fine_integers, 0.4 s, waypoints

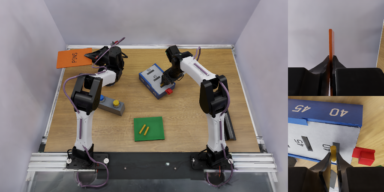R 416 -87 73, 19 15 -97, -77 -59 -24, 9. L 511 327 203, 53 85 -1, 0 0 -100, 4. Camera -172 17 979, 49 1 -87, 0 -100 -1
41641,-8728,7304,-26145,12975,-1508,946,51074,32716,20302,-15312,4445,-4399,406

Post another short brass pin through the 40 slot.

41649,-8727,7760,-26081,12920,-1581,0,51069,32726,20320,-15312,4428,-4407,0
